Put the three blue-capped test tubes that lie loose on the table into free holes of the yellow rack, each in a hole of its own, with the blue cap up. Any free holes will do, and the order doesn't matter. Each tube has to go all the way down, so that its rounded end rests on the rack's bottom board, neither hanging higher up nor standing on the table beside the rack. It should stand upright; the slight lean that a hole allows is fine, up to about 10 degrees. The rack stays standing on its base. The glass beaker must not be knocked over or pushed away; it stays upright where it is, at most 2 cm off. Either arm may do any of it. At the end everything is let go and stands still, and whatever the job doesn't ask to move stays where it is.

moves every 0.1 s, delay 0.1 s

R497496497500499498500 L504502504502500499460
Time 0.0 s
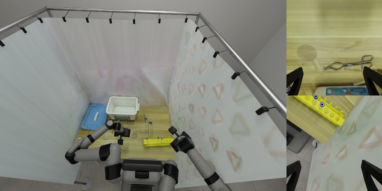C550 R568713321502596527578481559089e587658233 L459767351499600501400499504089e398700295

R493491495501498495500 L509505506503499499460
R490488494501497493500 L511507508503499499460
R489488495501497493500 L513507508503499498473e504507506
R489489495501497492500e501490510 L511507509503499498489e504504506
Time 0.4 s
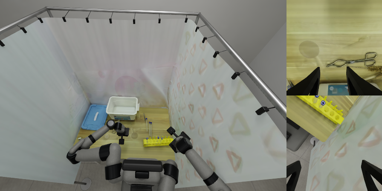C550 R566710319507596527576477561089e587657234 L462768353500600505400500504035e398702296

R488490496500497492500e500488512 L511505510503499498500
R487497495497498493500 L512502513504498499500
R489498497497499492500 L512505511503498499500
R488496503498498491500 L511507509502499499500e505505508
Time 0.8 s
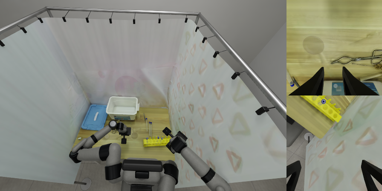C550 R561706318516595527571470563089e585651238 L467770357502600509400502502027e400706298

R487497506498498492500 L510507509502499499500e505502508
R488500509497499493500 L511503511
R489502510497500494500 L512502513503499499500
R491504511497500496500e485481525 L512505511
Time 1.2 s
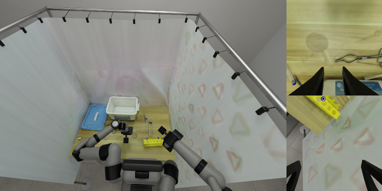C550 R557706320525594523568466565089e578641245 L471773360503599511400503502027e402708301

R491505511497500497500e488484526 L511507508502499500500
R492507512496501498500 L511506509e507502509
R492507512496501498500 L511506509e507499511
R493507512496501499500 L511504511
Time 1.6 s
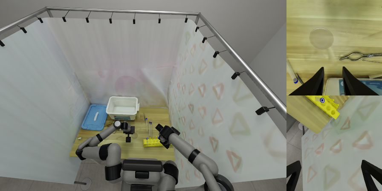C550 R554707325530594519567466566089e573634254 L475776362502599513400502501027e405712303

R494509511496501500500 L512502513503499499500
R494509512496501500500 L512504511
R495508512496502500500 L512506509
R495508512496502501500e484493519 L511507508e509503510
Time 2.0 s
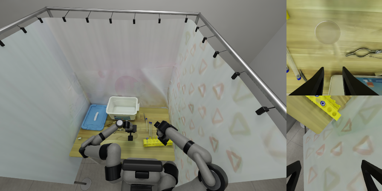C550 R552710330530594513568469566089e568631262 L479776367503599515400503500027e408714307

R495509512496502501500e485494517 L511506508501500501500e509500511
R494508511496501501500 L511503511
R494508512496501501500 L513503511
R494509512496501502500 L513505509
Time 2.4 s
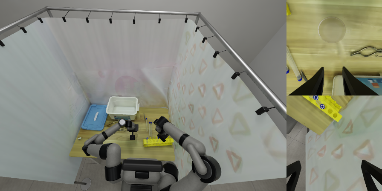C550 R552713334530595507571473566089e564629270 L483778370502599516400502500027e412716310

R493509513497501503500 L512506508
R494509512497502503500 L512506508501500500500
R494508513496502503500 L511505509e509498511
R493508513496501503500 L512506508e510496512
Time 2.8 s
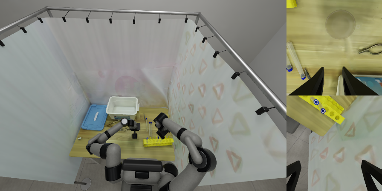C550 R551716339527596502573478564089e563630278 L488781373503599516400503499027e416719313

R494509512496501503500 L511504511501499501500
R495509511496501503500e493503517 L513503511
R495508512496501503500e492503517 L513504510
R495508512497501502500 L512506508
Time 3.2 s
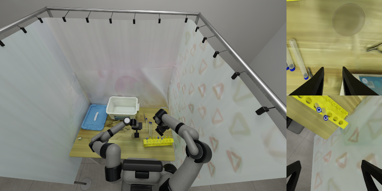C550 R549718344522597496576485564089e562631285 L492782377502599517400503499027e420719317

R496510512497502503500 L511505508e511498510
R495510511496502503500 L512505508e511497511
R495508512496501503500 L512504510
R494509512497501504500 L513503511502500500500
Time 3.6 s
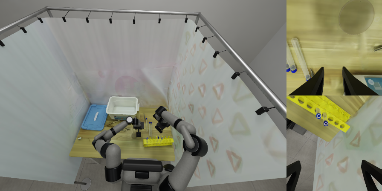C550 R548722349519598492578490562089e561633292 L496785380501599516400501499027e425720320

R495509511497502504500 L514504508
R495509512497502504500e493505514 L514505508
R494509512496501504500e491505514 L513506508
R495509511497500503500 L513505508e513497510
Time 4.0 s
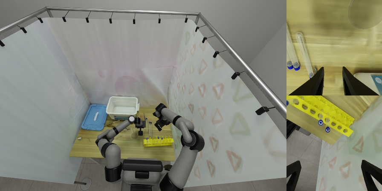C550 R547725354513598487580497560089e561636298 L500786383500598518400501498027e430722323

R496510512497501504500 L514504508501500500500e513496510
R495510512497501505500 L513503510
R494509512497501505500 L513504510
R494510511497501505500e493507512 L513505509
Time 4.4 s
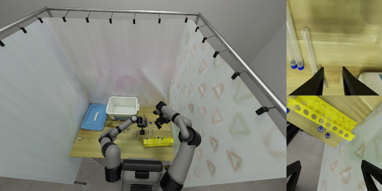C550 R547728359508598483581504558089e560639303 L504788386500598518400500498027e435721326

R495510511497501504500e491506511 L514504509
R496510512498500504500 L514504508501500500500
R495510512498500505500 L514503509
R496507507498500503500 L513504510
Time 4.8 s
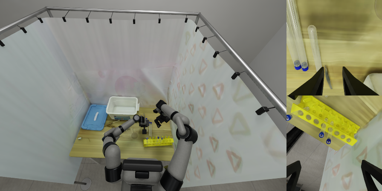C550 R546732363502598479582510556089e558641307 L509791389499598518400500497027e440723328

R495502503 L513504511
R495500501 L509501507
R496500501 L509500505501501500500
R497500501e493497498 L507501506
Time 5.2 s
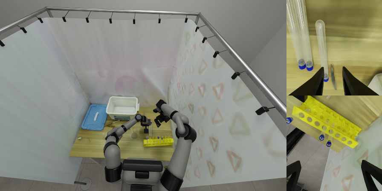C550 R546733364500598478582512556089e558643309 L512793392499598518400499497027e446723329

R497500501e492496498 L508502507
R498499500 L506500505
R498498501 L505500504502500500500
L505500504
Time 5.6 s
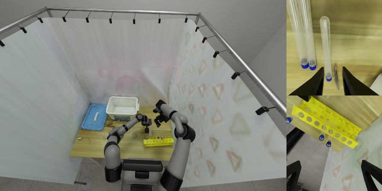C550 R546733364501597478582512556089e557643309 L514793393499598519400499497027e448723330

L506501503
L506502503
L505502504
L504501504
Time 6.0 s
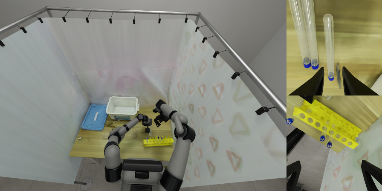C550 R545733364500598478581513557089e556642309 L516794394498598520400499497027e450723331

L503500503
L502499502
L501499502
L501499502
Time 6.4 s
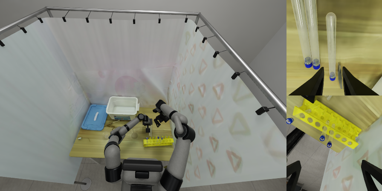C550 R545733364500598478581513557089e556642309 L517794395498598520400499497027e451723331

L501500502
hold
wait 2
L500508505
L500515508
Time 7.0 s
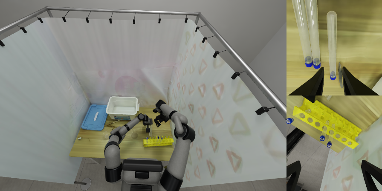C550 R545733364500598478581513557089e556642309 L517795396499598520400499497027e452723331

L500514505
L503512500
L503512498
L502511497
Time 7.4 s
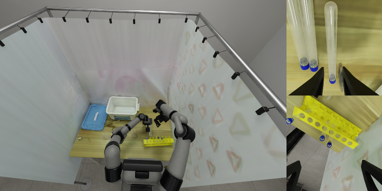C550 R545733364500598478581513557089e556642309 L517799399498598522400499497027e455723332

L501512496
L501511497
L501510497
L501507497
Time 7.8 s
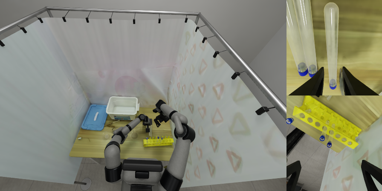C550 R545733364500598478581513557089e556642309 L517802399498598522400499497027e457724332

L501507496
L501507496
L501507496
L501507497
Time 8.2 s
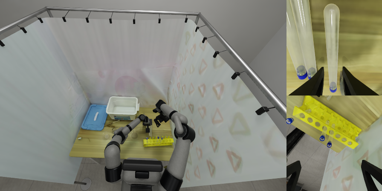C550 R545733364500598478581513557089e556642309 L517803399498598522400499497027e458724332

L501507497
L501505497
L501504496
L501504497
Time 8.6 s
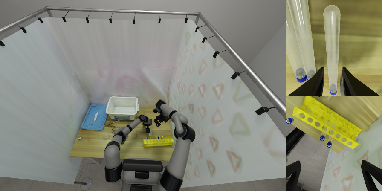C550 R545733364500598478581513557089e556642309 L517805399498598521400499497027e458724332

L500504497
L500503497
hold
hold
hold
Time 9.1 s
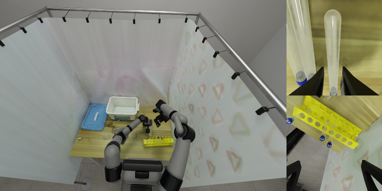C550 R545733364500598478581513557089e556642309 L517805398499598521400499497027e459725331

hold
R500501502500500501460 L500502499
R500502503500500501460 L501503499
R500503504500500501460 L501502500500500500482
R500504504500500501479 L499502501500500500482
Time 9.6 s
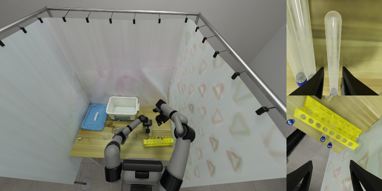C550 R545733365499598478582513556047e556643309 L517806398499598521400499497023e459725331

R500505504499500501495 L500500501500500500492
R500504504
R500504504500500501500
R499504504500500502500
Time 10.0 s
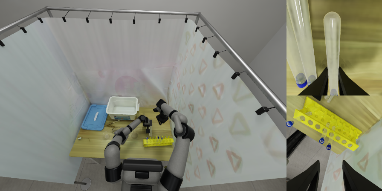C550 R545734366498597478582515555033e556644311 L517806398499598521400500497014e459725331

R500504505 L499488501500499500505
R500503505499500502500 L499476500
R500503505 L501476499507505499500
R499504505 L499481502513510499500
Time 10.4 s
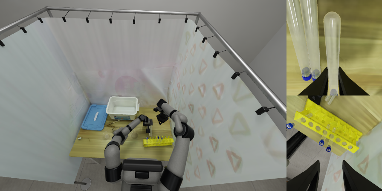C550 R546735368495597477582517555033e557645312 L519801397500598521400501498013e456725331

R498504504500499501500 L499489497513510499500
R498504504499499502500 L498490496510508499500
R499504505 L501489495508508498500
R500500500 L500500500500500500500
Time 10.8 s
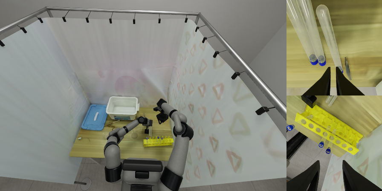C550 R546736369493597476581519555033e556646313 L519795396506593536401502512008e448724329

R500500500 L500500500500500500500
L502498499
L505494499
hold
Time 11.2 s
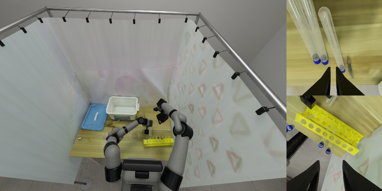C550 R545736369493597476581520555033e556646313 L520795396508593536401503513008e446725329

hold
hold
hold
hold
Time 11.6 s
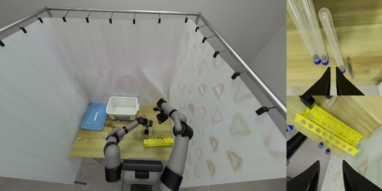C550 R545736370493597476581519556033e556646313 L519795395508593536401503514008e447725329

hold
L499504502497495501519
L498508503493491501519
L499511503490488501511
L502508504491488501500
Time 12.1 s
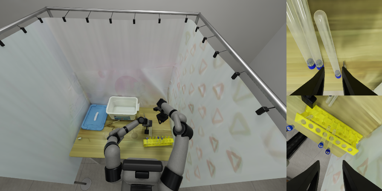C550 R545736370493597476581519556033e556646313 L518797396503595532400501506026e449725329

L503509501491490501500
L503509499492491500500
L502509499495494500500
L503510498497498500500
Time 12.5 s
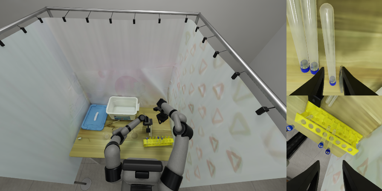C550 R545736370493597476581519556033e556646313 L517800398498597523400499493026e455725331

L502507498
L501506499
L502505500
L502506499
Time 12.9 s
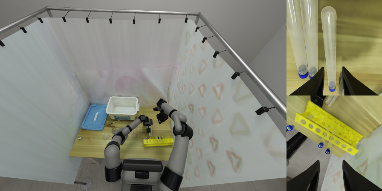C550 R545736370493597476581519556033e556646313 L518803398497598521400499492026e457725331

L502505498
L502505499
L501505499
L501505498
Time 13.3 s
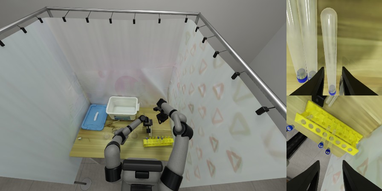C550 R545736370493597476581519556033e556646313 L518805398497598521400498491026e458725331

L502504498
L502503499
L502502499
L502501499
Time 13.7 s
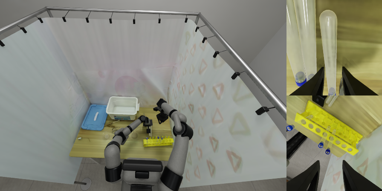C550 R545736370493597476581519556033e556646313 L518806398497598521400498491026e459726331

hold
hold
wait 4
R500501501 L500501500
R500501502 L500502500
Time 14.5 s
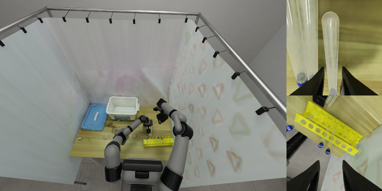C550 R545736370494597476581519556033e556646314 L518806398497598521400499491026e459726331

R500502503500501501500 L500501500500500500483
R499503502 L500500500500500500483
R499504502 L500500500501500500492
R499503502499500502500
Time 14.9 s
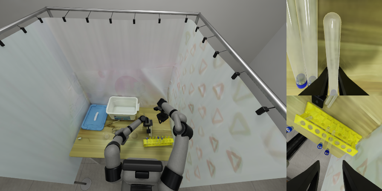C550 R546737371493597477581519555033e557647314 L518807398497598521400499491014e459726331

R498503502
R499503502
R498504502 L500488500500500500505
R498503503500500501500 L500476501
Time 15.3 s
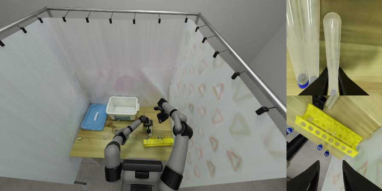C550 R546737372491597476581521554033e557648315 L519806397498598521400500492014e459726331

R498503503 L501476499505504499500
R499503502499500501500 L500481501511510498500
R499504502 L499488497510511498500
R498504502500499502500 L498490497508508499500
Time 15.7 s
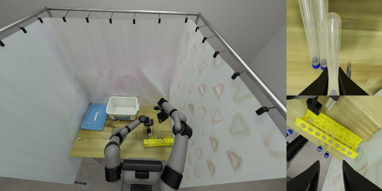C550 R546738373490596476581522554033e557649315 L521797397504596529400504501014e452726330

R498504502 L500489496508507500500
R499503502 L504487496508508500500
R500503501499500501500 L504486497507507500500
R499503502 L504485498507507500500
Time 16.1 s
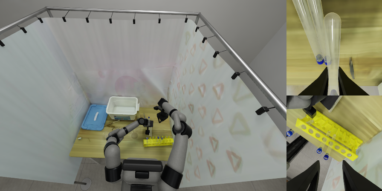C550 R546739374488596476580523555033e557649316 L522794394508592537401504512014e446725328

R499503502 L502486498507507500500
R499503502499500501500 L503486497507507500500
R498503502 L503485498507507500500
R499504503 L503485499508507499500
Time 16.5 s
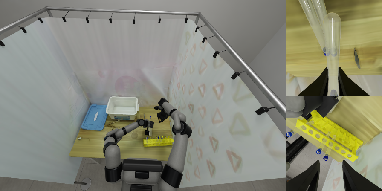C550 R546739375487596476580525554033e557650317 L523789393513589544403503523014e442724327

R498504502500500501500 L502485499508508499500
R498503502499500502500 L502486498509508499500
R499503502 L502485498510509499500
R500503503 L503485496511509499500
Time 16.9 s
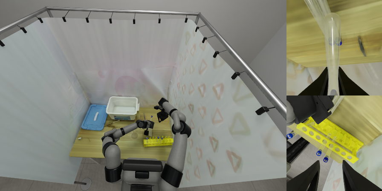C550 R546740376485596475580526554033e556651318 L525783392521583552406502534014e438722326

R498504502500499501500 L503486496512510498500
R498504502 L503486496513511498500
R499503502499500501500 L503487496514511498500
R499503502 L503487496515511497500
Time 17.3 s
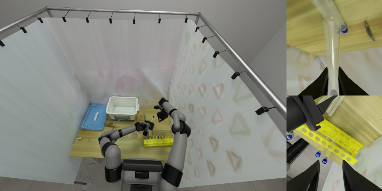C550 R546741377484596475579527554033e556652318 L527778390532572561412498548014e433720324

R498503502500500501500 L504488495515512496500
R498504501 L504490494514512497500
R499504502500500502500 L504492493514511497500
R499503503 L506492493515511496500e493485500
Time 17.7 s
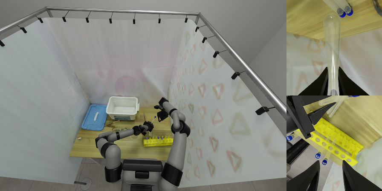C550 R545742378483595475579528554033e556653319 L529773388546556568421491561014e428718322

R499503502 L505493493515512496500e497475506
R500503502499500501500 L503492496516512497500
R498504502 L502488501517510496500
R498504502 L505486501517510497500
